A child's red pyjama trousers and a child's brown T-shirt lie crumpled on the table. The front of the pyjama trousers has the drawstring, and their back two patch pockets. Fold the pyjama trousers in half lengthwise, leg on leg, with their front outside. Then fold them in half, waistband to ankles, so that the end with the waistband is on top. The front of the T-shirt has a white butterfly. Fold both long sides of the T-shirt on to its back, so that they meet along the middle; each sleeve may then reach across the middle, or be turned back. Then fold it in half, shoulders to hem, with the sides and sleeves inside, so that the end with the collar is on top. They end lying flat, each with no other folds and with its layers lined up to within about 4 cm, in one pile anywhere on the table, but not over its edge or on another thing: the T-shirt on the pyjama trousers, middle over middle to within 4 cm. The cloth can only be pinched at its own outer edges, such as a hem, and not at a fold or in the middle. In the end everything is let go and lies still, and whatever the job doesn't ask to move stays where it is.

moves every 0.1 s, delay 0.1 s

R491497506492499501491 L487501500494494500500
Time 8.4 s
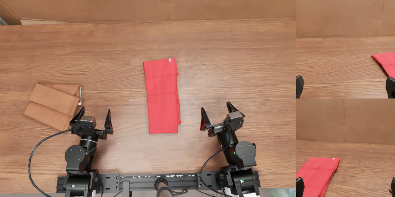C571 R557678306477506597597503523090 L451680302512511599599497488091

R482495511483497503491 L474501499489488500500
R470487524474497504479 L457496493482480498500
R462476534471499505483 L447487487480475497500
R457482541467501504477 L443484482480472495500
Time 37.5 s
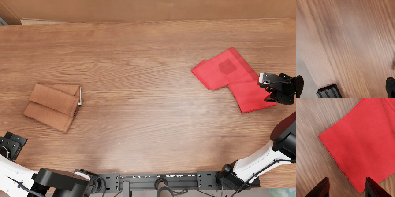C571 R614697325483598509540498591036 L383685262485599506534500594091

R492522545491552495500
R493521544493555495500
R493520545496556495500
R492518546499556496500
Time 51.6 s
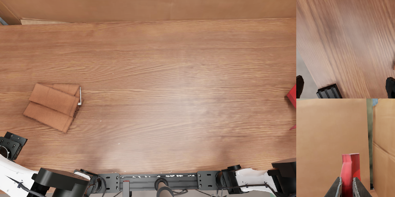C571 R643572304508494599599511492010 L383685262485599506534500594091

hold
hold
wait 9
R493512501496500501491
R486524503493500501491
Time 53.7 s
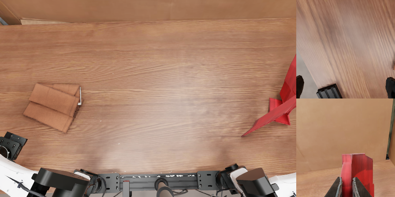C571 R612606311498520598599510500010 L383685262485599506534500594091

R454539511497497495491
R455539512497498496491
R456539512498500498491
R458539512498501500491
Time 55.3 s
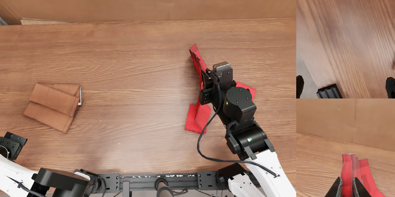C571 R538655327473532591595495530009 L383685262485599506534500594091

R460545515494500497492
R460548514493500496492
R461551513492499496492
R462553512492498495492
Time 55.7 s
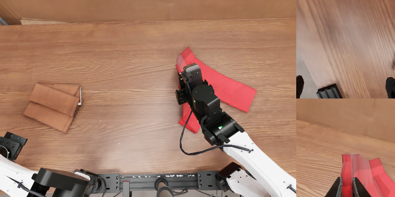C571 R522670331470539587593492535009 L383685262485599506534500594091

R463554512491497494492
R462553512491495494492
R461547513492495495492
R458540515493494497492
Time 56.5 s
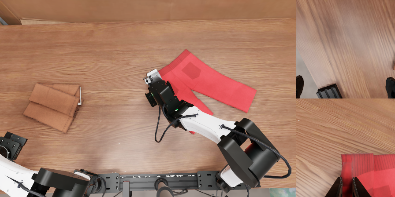C571 R499705337469565569585486550009 L383685262485599506534500594091

R459534508479490496492
R458531507478490496492
R458526507476491495492
R457523507474492494492
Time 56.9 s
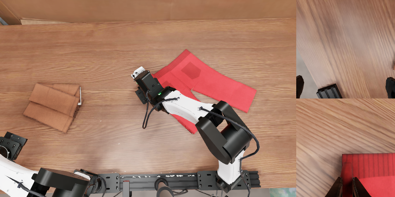C571 R490717339475585546580491560009 L383685262485599506534500594091

R466513506483494498492
R475506505493496504492
R486503500497498504492
R490504499497498503492
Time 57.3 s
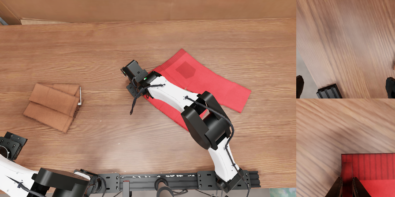C571 R484720341476591534577497563009 L383685262485599506534500594091

R491504500498498503492
R492505500498499502492
R494506500
R496504500
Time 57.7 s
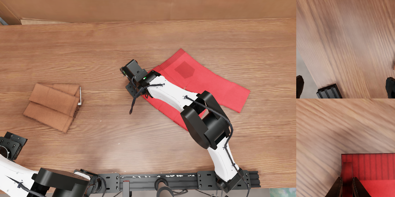C571 R482721341475591532577498564009 L383685262485599506534500594091

R498502500
hold
hold
hold
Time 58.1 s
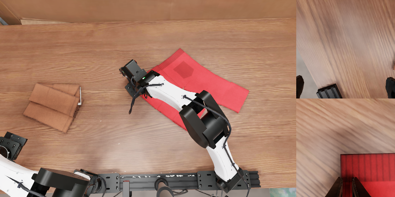C571 R482721341474591532576499564009 L383685262485599506534500594091

hold
hold
R500500500500500500528
R500500500500500500528
R500500500500500500519
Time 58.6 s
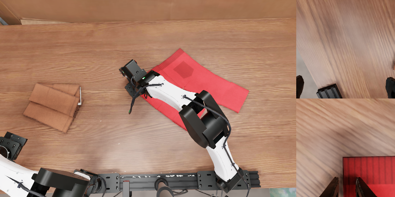C571 R481721340474591531576499565035 L383685262485599506534500594091

hold
hold
hold
R505491496
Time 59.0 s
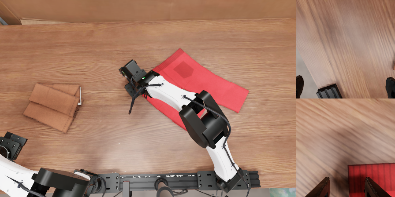C571 R481721340474591531576499565035 L383685262485599506534500594091

R509482491
R514463488
R519444487501501501500
R527435492502504502500
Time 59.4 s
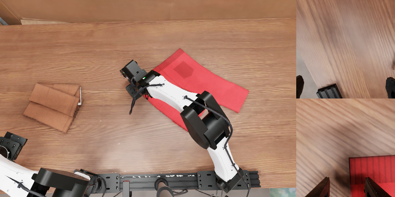C571 R485716337477593528576499565035 L383685262485599506534500594091

R536438496502507502500
R552455497500511500500
R567469500498515499500
R577479498496518498500
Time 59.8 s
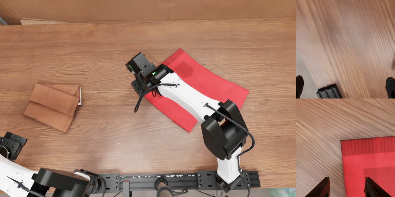C571 R496701336479593530580499559035 L383685262485599506534500594091

R579482495496519498500
R578483491496519498500
R577482488496519499500
R576483485496519499500
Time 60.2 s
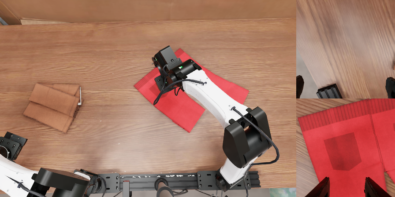C571 R520696334488595528590499543035 L383685262485599506534500594091

R575484482496519499500
R574486478496519499500
R573487475495519500500
R572488472495518500500
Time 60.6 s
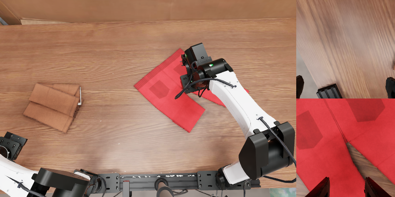C571 R544692329495597524597499523035 L383685262485599506534500594091

R569489470495518500500
R567490467495517500500
R566491465495517500500
R544494473496510500500
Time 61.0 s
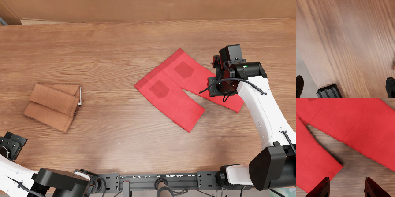C571 R567688321500598518600500501035 L383685262485599506534500594091

R521497482498504500500
R505500488
R503500489
R504500490
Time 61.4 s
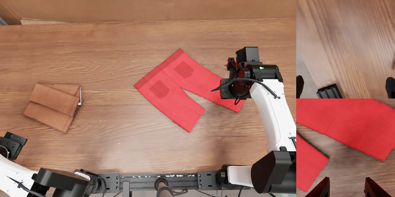C571 R572687320500599517600500498035 L383685262485599506534500594091

R504500489
R504500492
R503500495
R501500497
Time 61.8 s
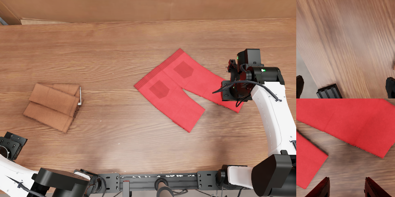C571 R573687318500599517600500498035 L383685262485599506534500594091

hold
hold
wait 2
R499504513499494499500 L506501513501502497488
R498507525498488498500 L513503525502504495488
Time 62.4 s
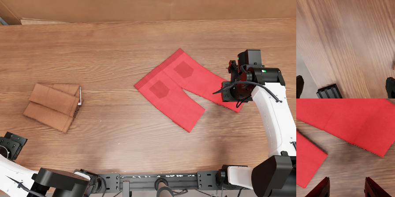C571 R573687317500599516600500498035 L383685262485599506534500594085

R497515544496479497500 L523506543504506492477
R495520558495472497500 L530507555505506490482
R493525564495468497505 L536508561505506488475
R491527563495465497505 L537508562505504487482
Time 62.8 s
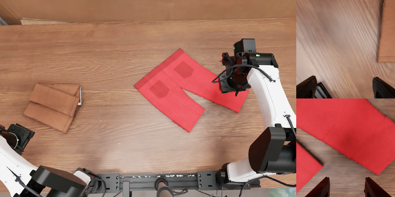C571 R573694332500600510598498520038 L392688277495599509545494589053

R490529560495464497500 L539507561504503487476
R487531560495463498500 L541507560504502487483
R486535558495463498500 L544507558502502487477
R485540556495463498500 L546508556501502487484
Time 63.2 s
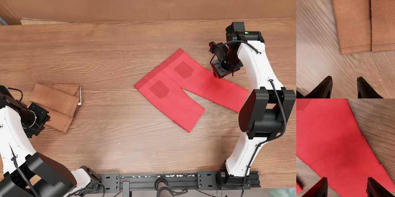C571 R572703352500600503586499551040 L406692296509599510551487585020

R488530538497473499500 L549509555500502487479
R490518520499482499500 L550509553499502487486
R493505509500490499500 L552510552498502488500
R493502509501494499500 L554510551498502489500
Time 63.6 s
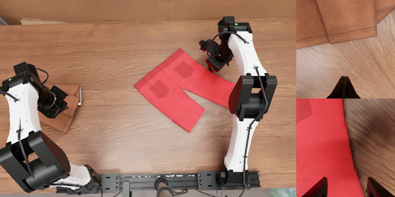C571 R570710359499600499574501567040 L422696312521598505555484582000

R493505507501496499500 L557511547496502489500
R493508505 L559512545495502489500
R494508503 L561513541494502489500
R497506502 L562514537493502490500
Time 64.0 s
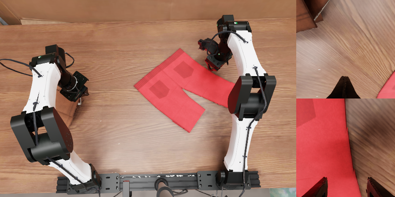C571 R569710360499600499572501570040 L440701327530595498559482578000

R500502502 L564514532491502490500
R501499502 L566515529490502491500
R501499502 L567516527489503492500
L568517525489503492500
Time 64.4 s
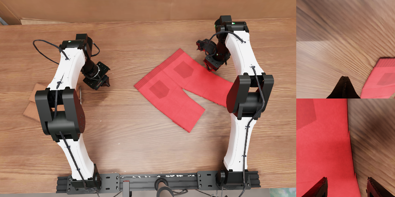C571 R569711361500600499572501570040 L460707338537592487563486576000

L569518522488503493500
L570519519488503493500
L549513512492501495500
L527507505496499496500
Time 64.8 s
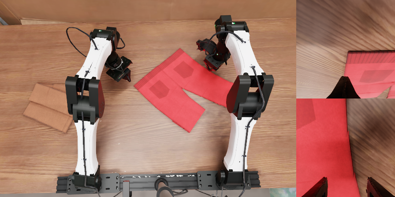C571 R569711361500600499572500570040 L481713344540588474568491573000

L510500501497498498500
L503498502498497498500
L503501501498498498500
L502503500498498499500
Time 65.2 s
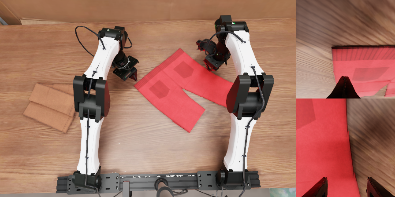C571 R569711361500600499572501570040 L483712345541587473567491573000

L501503500
L501502500
hold
hold
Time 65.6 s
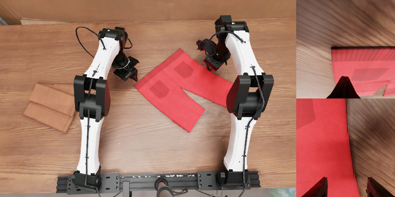C571 R569711361500600499572501570040 L484713344542587472566492574000

hold
hold
R500506500 L502506499
R500512500 L504512498
R500521498 L506520494
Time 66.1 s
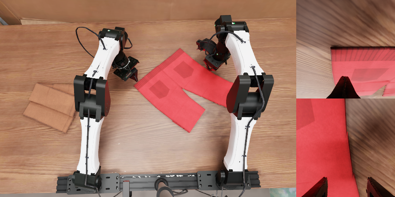C571 R569711362500600502572499570040 L484714345542587474566490575000

R500529493497500500500 L508525489
R500529491496500500500 L506521489
R500527491496500500500 L506515491
R500521492496500500500 L506512493
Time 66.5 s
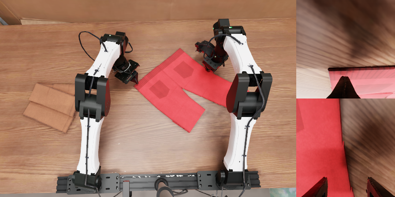C571 R569719363500600502571499570040 L484721344543587474565491576000

R500516492496500500500 L505513493
R500515492 L505511492
R500515493 L504510491498502500500
R500513492497500500460 L503509491498502501500
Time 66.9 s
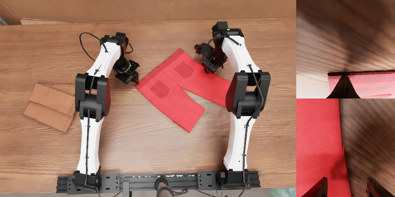C571 R569722363500600501571499570040 L485722345544586475564489576000

R500510492497500500460 L502509491498502502500
R500508492497500500485 L501510492498502503500
R500507493498500500489 L501510492498502503500
R500507493498500500489 L500509493498502503500
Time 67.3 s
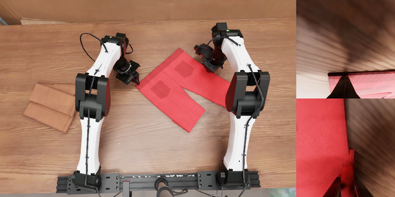C571 R569723362500600501571499570012 L486722344546585474564489576000

R500505493498500500489 L498509494499502503500
R500505493 L496509495499502504500
R500505493 L496508496499502504500
R500505493 L495508496500502504500
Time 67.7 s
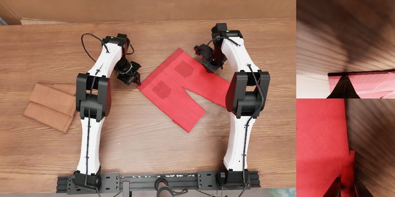C571 R569723362500600501571499570012 L487722344547584473564489576000

R500505493 L495508496500502504500
R500505493 L495509496500502505500
R500505493 L494508497500502505500
R500505493 L494508497500502505500
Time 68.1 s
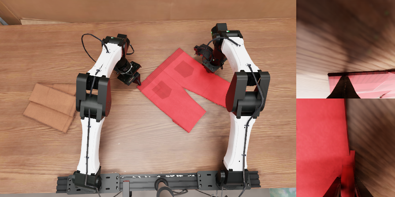C571 R569723362500600501571499570012 L487722343547584473564489576000

R500505493 L494508497500502505500
R500505493 L494508497500502505500
R498494491500500498490 L494508497500502505500
R495483488502500496490 L494508497500502505500
R490466484504501493490 L494508497500502505500
R487449483508501491490 L494508497500502505500
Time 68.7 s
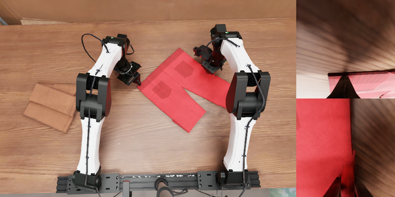C571 R567723359504600500570497571012 L487722343547584473564489576000

R484435485513502489490 L494508497500502505500
R484427486516503489490 L494508497500502505500
R482432483516503489490 L494508497500502505500
R481440478515504488490 L494508497500502505500
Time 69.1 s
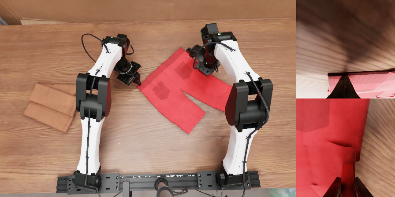C571 R559705353513598512568482572012 L487722343547584473564489576000

R479449472515504487490 L494508497500502505500
R478452469515505486490 L494508497500502505500
R476457467517505486490 L494508497500502505500
R476461467519506485490 L494508497500502505500
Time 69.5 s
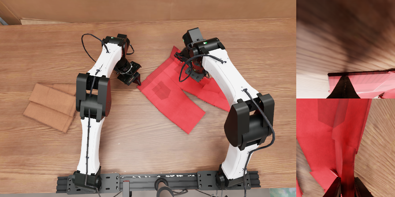C571 R548694343526594523562465570012 L487722343547584473564489576000

R475469465520507485490 L494508497500502505500
R475475465521507485490 L494508497500502505500
R476483465520508487490 L494508497500502505500
R476488467521508488490 L494508497500502505500
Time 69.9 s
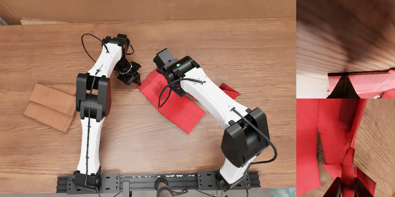C571 R534691330540584536553446565012 L487722343547584473564489576000

R477495469520508491490 L490499499500502505500
R476504472519507492490 L487489501500502505500
R477516474516507493490 L481470508505502504500
R478525475514507494490 L481452516510502501500
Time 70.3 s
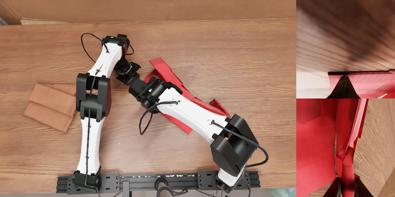C571 R523693318549574547547433557012 L485720342543585470565493576000

R481527478513506496490 L477437521516501498500
R484527481512506498490 L474424525521501496500
R487527485510505499490 L481434519519501496500
R489527487508504499490 L489450515515502497500
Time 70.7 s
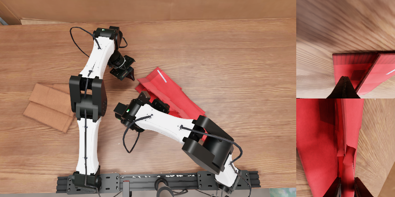C571 R515705310554568550545427551012 L479707347545587479564485575000

R491527489507503500490 L496468507510502498500
R491527490506503500490 L498478504507502499500
R495517495505503501490 L498479503506502499500
R498506500504502501490 L498479503506502499500
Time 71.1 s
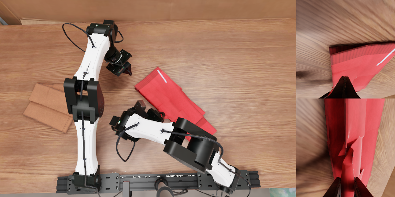C571 R512715305557565551543424549012 L478704348545587481565482574000

R500497503504502502490 L498480504506501499500
R500496503504501502490 L498482505506500499500
R500496503504501502490 L498488503504500499500
R500496503503501502490 L498495502
